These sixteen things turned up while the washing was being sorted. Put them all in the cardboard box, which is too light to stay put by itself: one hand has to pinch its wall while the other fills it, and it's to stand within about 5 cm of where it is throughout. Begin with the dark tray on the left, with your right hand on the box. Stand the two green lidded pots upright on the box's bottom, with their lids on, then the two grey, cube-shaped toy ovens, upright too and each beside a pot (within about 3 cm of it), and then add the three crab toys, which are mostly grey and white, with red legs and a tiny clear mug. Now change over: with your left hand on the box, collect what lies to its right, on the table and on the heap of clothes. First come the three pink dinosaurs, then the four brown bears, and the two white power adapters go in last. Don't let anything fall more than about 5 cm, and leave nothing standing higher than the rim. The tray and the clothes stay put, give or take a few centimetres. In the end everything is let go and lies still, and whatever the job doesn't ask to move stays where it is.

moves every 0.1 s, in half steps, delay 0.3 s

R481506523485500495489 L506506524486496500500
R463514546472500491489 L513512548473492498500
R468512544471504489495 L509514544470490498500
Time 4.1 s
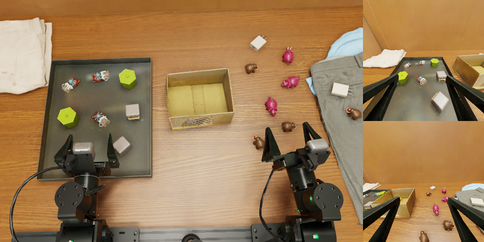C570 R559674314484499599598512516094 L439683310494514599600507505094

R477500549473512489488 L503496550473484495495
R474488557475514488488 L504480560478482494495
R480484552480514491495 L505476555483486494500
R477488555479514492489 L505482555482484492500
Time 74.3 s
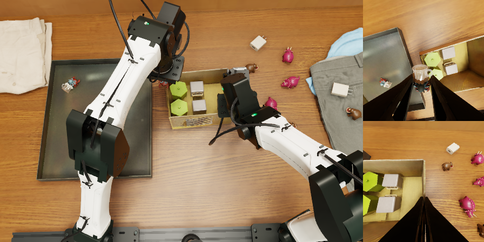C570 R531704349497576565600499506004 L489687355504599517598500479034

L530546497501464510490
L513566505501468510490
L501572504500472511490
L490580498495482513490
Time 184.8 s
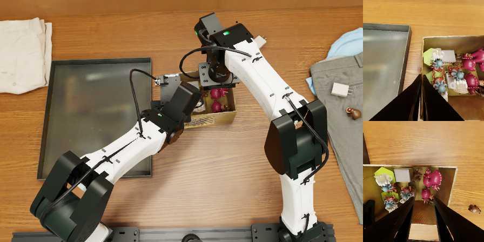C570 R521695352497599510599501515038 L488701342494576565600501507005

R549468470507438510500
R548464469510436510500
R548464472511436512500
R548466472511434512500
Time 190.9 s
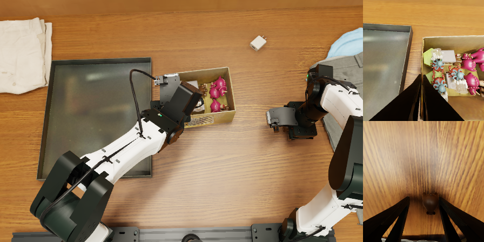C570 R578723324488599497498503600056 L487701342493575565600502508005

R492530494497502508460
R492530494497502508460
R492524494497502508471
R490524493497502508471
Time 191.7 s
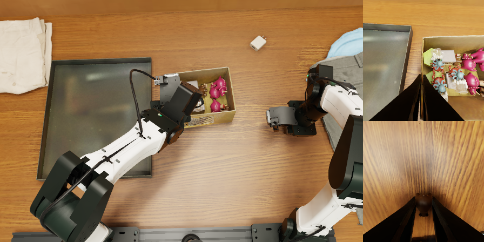C570 R578724325488599499498500600029 L487701342493575565600502508005

R462376533513544499490
R452384554520552495490
R438404548516556496490
R435418539510560499490
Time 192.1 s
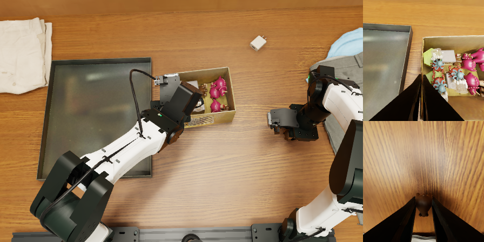C570 R576715321488599493509509599029 L487701342493575565600502508005

R435420539510562499490
R435420539510564499490
R435418539510564499490
R431424538510564499490
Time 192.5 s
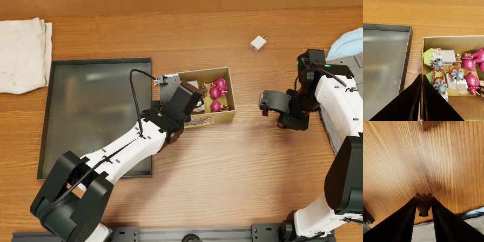C570 R566705325491599496533507594029 L487701342493575565600502508005

R428434538508564500490
R425448535507564502490
R425462535504566502490
R423472535501566501490
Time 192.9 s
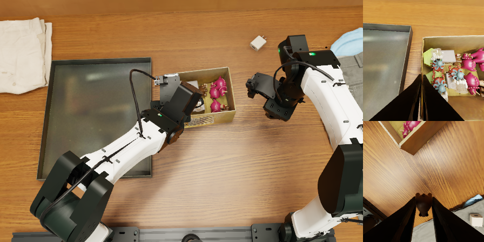C570 R555695330494600500558503581029 L487701342493575565600502508005

R420476534503564503490
R417480534503564503490
R417480532503564503490
R416480533501564504490
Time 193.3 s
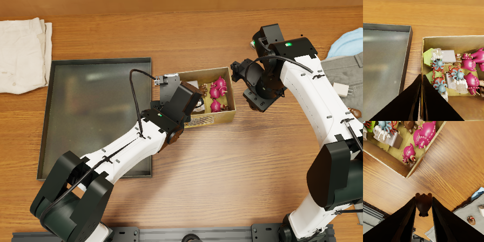C570 R543692335496600501579502561029 L487701342493575565600502508005

R416480533501564504490
R416488533503564506490
R416498530504564504490
R437526515504550504490
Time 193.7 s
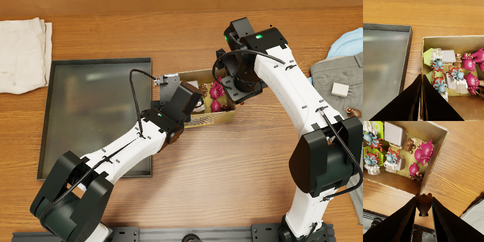C570 R531692340499600499593502536029 L487701342493575565600502508005

R460548505504536504490
R480558497501524504490
R490538490500514503490
R489530488501506504490
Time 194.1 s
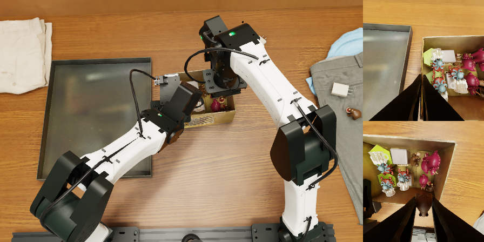C570 R522696344498600500599501515029 L487701342493575565600502508005

R488528490
R488524487
R486514488
R486506491504500504490
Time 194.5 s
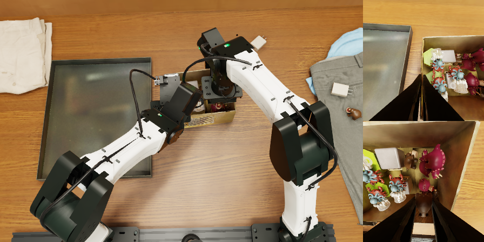C570 R522707342499600499600501507029 L487701342493575565600502508005

R486498494505500506490
R484494498505500506490
R484496498505500506490
R485500495505500506490
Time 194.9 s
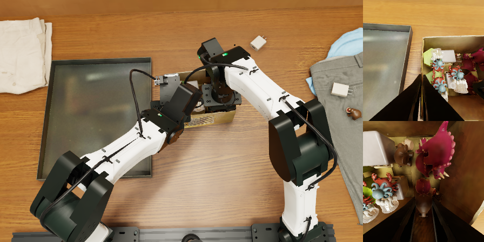C570 R522713340500600498600501507029 L487701342493575565600502508005

R486506494504500504490
R486506494
R487506493
R487506493
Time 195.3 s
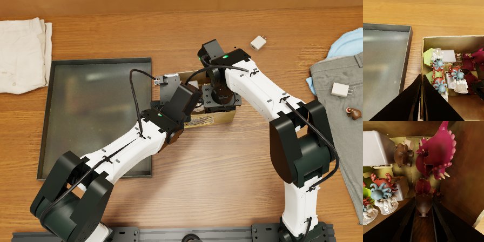C570 R522713341499600500600501506029 L487701342493575565600502508005

R487506493
R487506493
R487506493
R487506493
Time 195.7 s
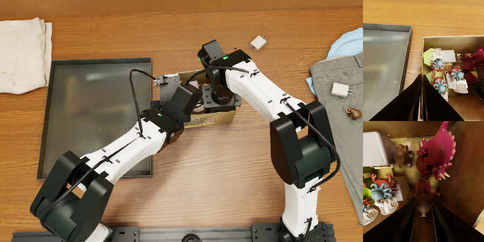C570 R522713341499600501600501506029 L487701342493575565600502508005

R487506493
R487506493
R489504494
R492500494
R493498496500500503514
R494496497501500504509
R496496496501500504507
R500496494
R499468493
R499440493
R497402506
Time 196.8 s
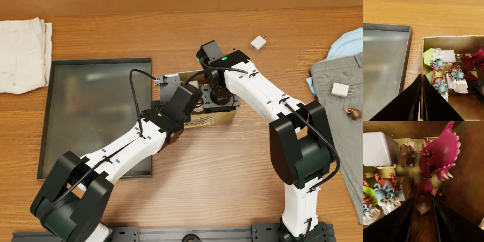C570 R521713341498600501600502507038 L488701342494576565600502508005

R491370525507500507500
R507364540514494509500
R531376542515488510500
R562420524513482507500
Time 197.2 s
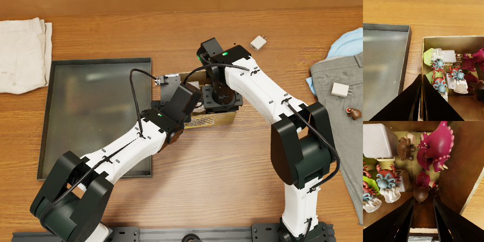C570 R522704338501600495600499507038 L488701342494576565600502507005

R573448516514476509500
R579462499513472507500
R581464495514470506500
R579466494515468508500
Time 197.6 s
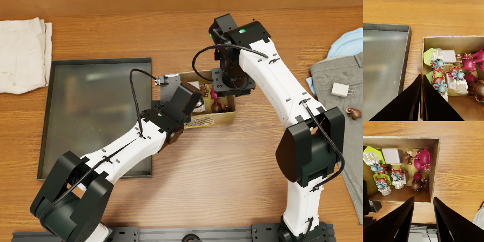C570 R531693342500600497599500511038 L488701342494576565600502507005

R579468494515468508500
R579472494513468507500
R577474494513468507500
R575476495513468507500
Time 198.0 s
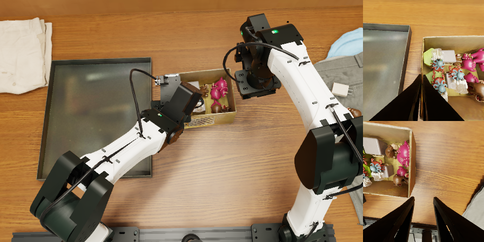C570 R546692341499600499598501522038 L488701342494576565600502507005

R577476494514468509506
R575476495515468508506
R572478495515468508500
R569478495514468509500
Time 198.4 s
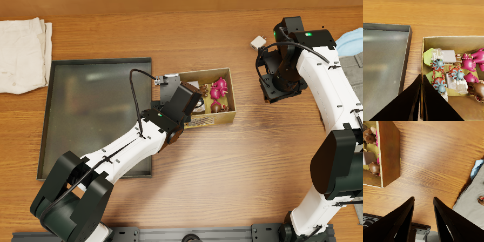C570 R562693339499600499594501533041 L488701342494576565600502508005

R571480496515468510500
R571480496515470510500
R571480496517468509506
R569480498517468509506
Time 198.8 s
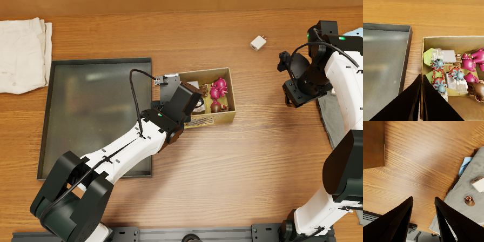C570 R577694337498600500590502543043 L488701342494576565600502508005

R571482499515468508500
R572484501515468508500
R573486505515468508500
R575488509514468509500
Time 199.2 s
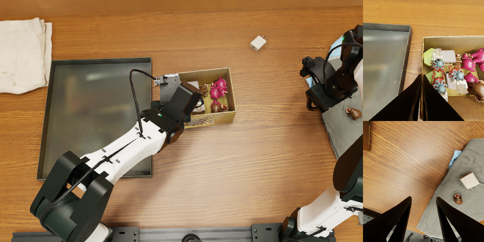C570 R591694334496600502585503552049 L488701342494576565600502508005

R575490509514468509506
R573490511515470508506
R566488509515470508500
R546486511514476506500
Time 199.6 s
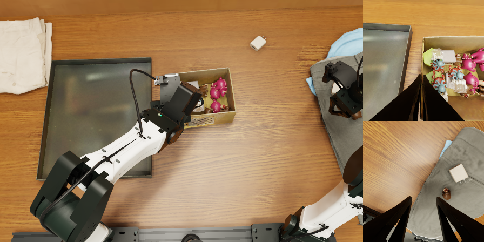C570 R606695332493600503579503561052 L488701342494576565600502508005

R532496516514476506500
R521504519514476506500
R518508519514480506500
R518506519514482506500
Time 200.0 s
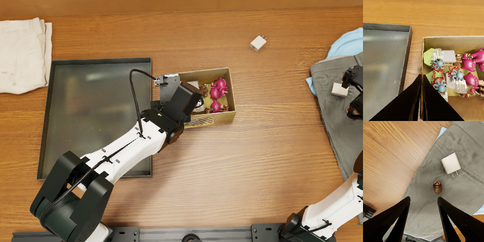C570 R616697331492600504572504569054 L488701342494576565600502508005

R515502522515486505500
R512500522515488505500
R512496522515490505500
R511498520513490505500
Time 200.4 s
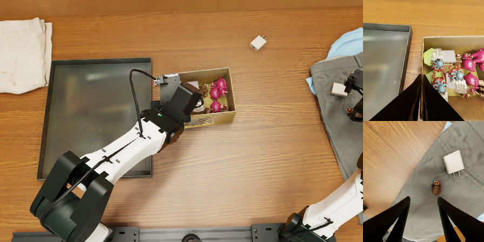C570 R619701330489599503566505575054 L488701342494576565600502508005

R511498520513490505500
R511494523513492505500
R508488523514494503500
R506484521514496503500
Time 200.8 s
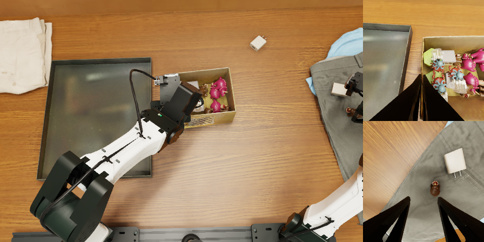C570 R621703330488599502562506578054 L488701342494576565600502508005

R504482521514498503500
R504482521514500503500
R504484521514500503500
R504484521514500503500
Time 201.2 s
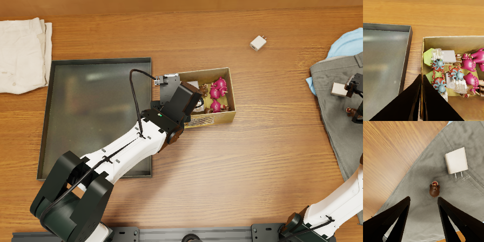C570 R621704330487599503561506579054 L488701342494576565600502508005

R502482520514500503500
R502482520511500503500
R502484520511500503500
R502484520513500502500
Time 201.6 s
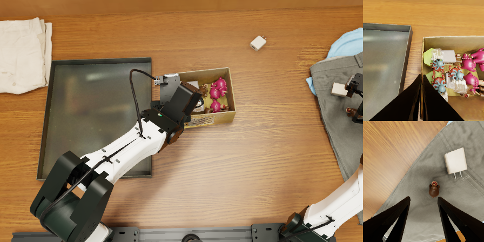C570 R621704331487599503561505579054 L488701342494576565600502508005

R502484520513500502500
R502484517511500503500
R500484517511500503500
R500484517511500503500
R501484516511500503500
R501484516511500503500
R500484517511500503500
R500484517511500503500
R500484517511500503500
R501484516511500503500
R500484517511498503500
R501484516511500503500
R502484514510500502500
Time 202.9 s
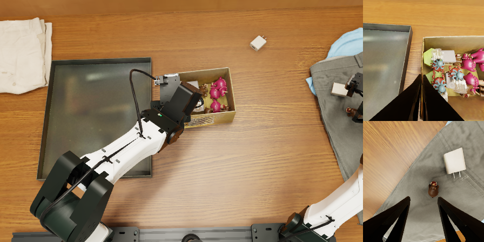C570 R622704331487599504561505579054 L488701342494575565600502508005

R502484514510500502500
R502484514510500502500
R508506514510502502500
R514528515510506502500
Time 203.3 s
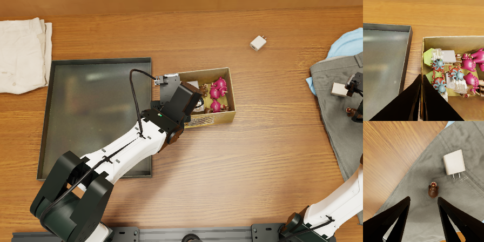C570 R621704331487599504561505579054 L488701342494575565600502508005

R514548509506508503500
R508564500501508507500
R503558500501508507500
R500546500501506507500
R497534503503506506500
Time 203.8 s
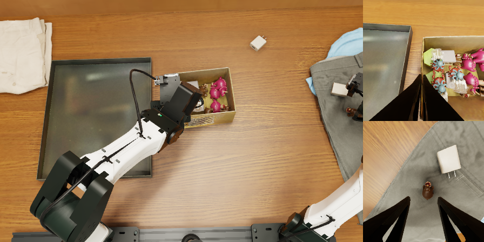C570 R625710333489599508562500578054 L488701342494575565600502508005

R497532506503504506500
R494532503503504506491
R493532501501504507491
R492532497500504508460
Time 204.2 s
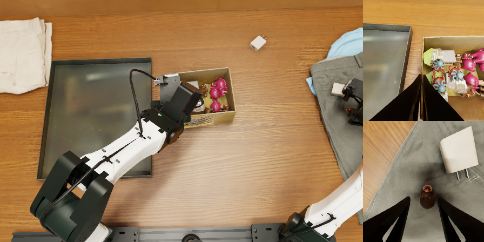C570 R626716334489599508563501578054 L488701342494575565600502508005

R489530494497504508460
R483530488495504510470
R483530488494504511471
R483530485494504511471
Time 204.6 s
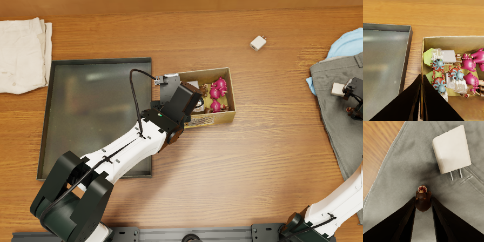C570 R627717336491599512563496577030 L488701342494575565600502508005

R478482482494506511490
R475436479494510511490
R445414491497518508490
R433392525510524499490
R417400534514528495490
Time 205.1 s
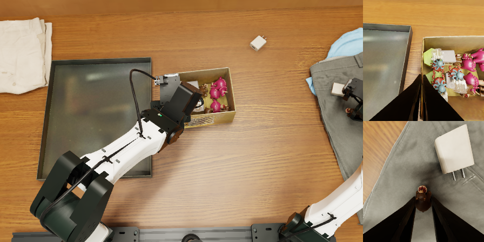C570 R623717331486599504564506577030 L488701342494575565600502508005

R401426532511526498490
R402454524507528502490
R432470518506522503490
R433468516506522503490
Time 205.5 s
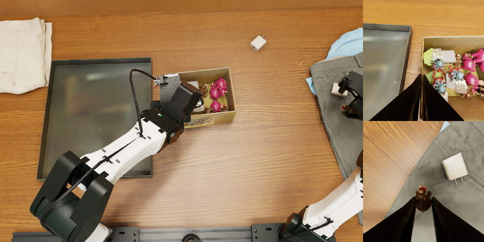C570 R613705334488599508571503570030 L488701342494575565600502508005

R427462519507524502490
R410458521508524500490
R431460521508520500490
R434462515507522499490
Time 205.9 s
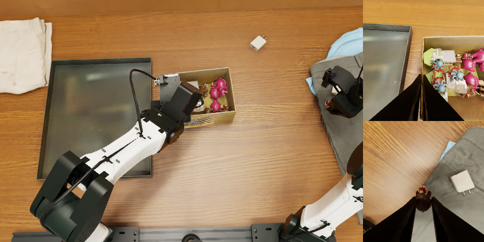C570 R602704335488599506578506563030 L488701342494575565600502508005

R430464516506524500490
R413460519506524500490
R434462515508520500490
R436462514507522499490
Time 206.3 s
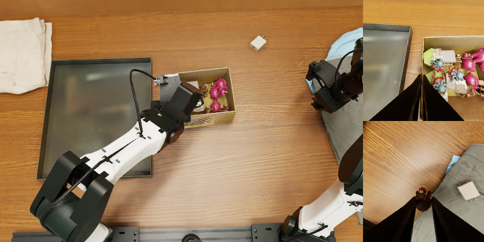C570 R590701338489599507582505556030 L488701342494575565600502508005

R430462514507524499490
R413460516507524502490
R436462514508520500490
R437458515508522500490
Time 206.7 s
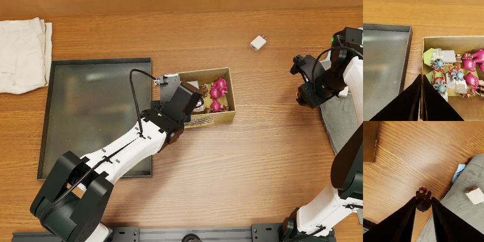C570 R579699341490599508587505550030 L488701342494575565600502508005

R432456518508524500490
R414450523510524502490
R434454521510520502490
R436458519510522502490
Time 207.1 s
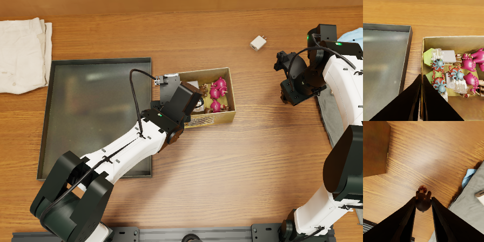C570 R568698342491599508590505542030 L488701342494575565600502508005

R431464521508522500490
R413464524507522502490
R433472519506520503490
R437484518504522502490
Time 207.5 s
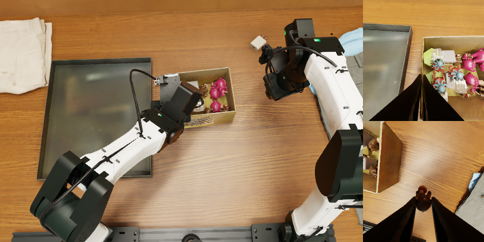C570 R556694345492599510594504535030 L488701342494575565600502508005

R432486518504522502490
R413484522504522502490
R432484515504518502490
R433486516504520502490
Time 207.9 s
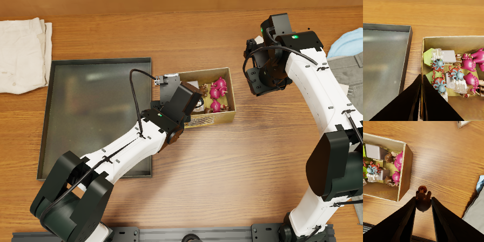C570 R547693347492599511596504529030 L488701342494575565600502508005

R430486519504520502490
R413486522504520502490
R433486514504518502490
R434492515504518502490
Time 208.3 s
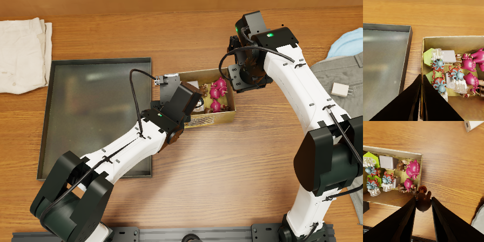C570 R534693349493599512598504521030 L488701342494575565600502508005

R430496519504520502490
R417502523504520502490
R434530518504516502490
R461550517504514502490
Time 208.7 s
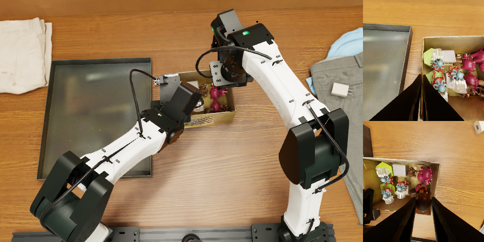C570 R522693352494599512599504514030 L488701342494575565600502508005

R483560516504510502490
R494546503499506499490
R497544500
R496536504
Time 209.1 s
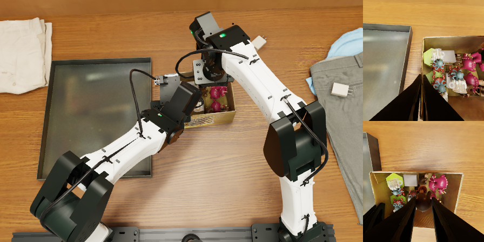C570 R514700355493599515599506508030 L488701342494575565600502508005

R497538506
R500538503
R500532503
R499524501
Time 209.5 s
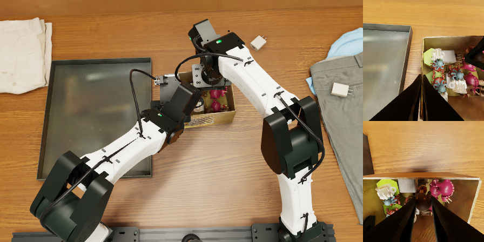C570 R514707356494599514600505508030 L488701342494575565600502508005

R497520503
R497518503
R497520503
R499520501
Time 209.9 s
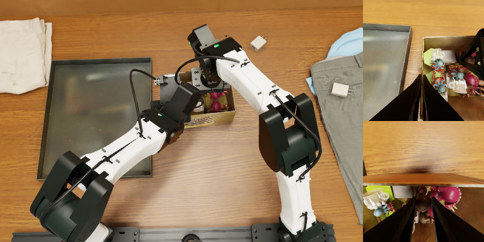C570 R514712356494599514600505508030 L488701342494575565600502508005

R499520501
R499520499
R499520499
R500520497
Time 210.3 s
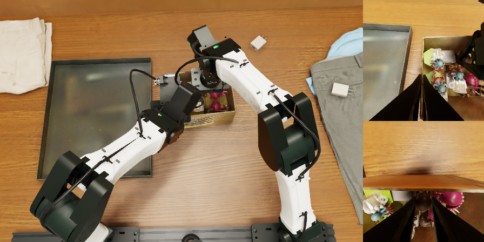C570 R513712357494599514600505508030 L488701342494575565600502508005

R500520497
R500520497
R500520497
R500520497
R500520497
R500514497
R503508497
R503504497499502499514
R504498499499502499509
R504498499499500499507
R496498498
R496470496
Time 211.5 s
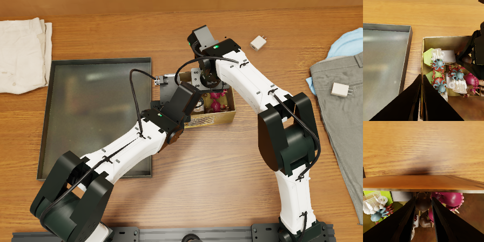C570 R515712357495599515600504507040 L488701342494575565600502508005

R497442494
R492402497504500504500
R486370502510500507500
R510366502513490507500
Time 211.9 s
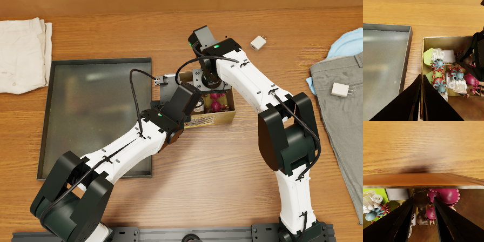C570 R516712355497599512600502507039 L488701342494575565600502508005

R535368502515480510500
R561398503514472509500
R576424508514466509500
R581450504510462507500
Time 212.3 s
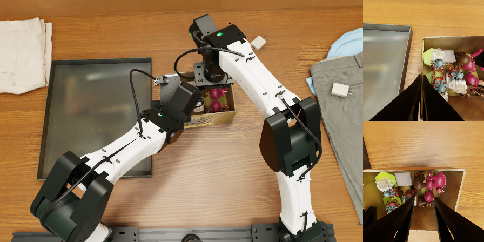C570 R518698353498600509599501510038 L488701342494575565600502508005

R578470495507458504500
R576474497507456504500
R576470497508456506500
R547466497510466507500
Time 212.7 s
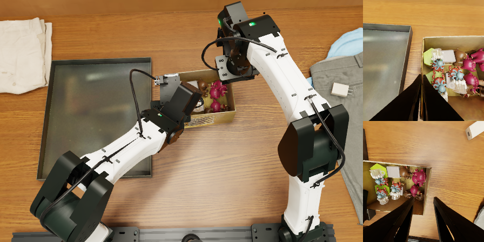C570 R533692354496599510597502523038 L488701342494575565600502508005

R547468497511466506500
R552470497511464506500
R572472498510462505500
R552470500510470505500
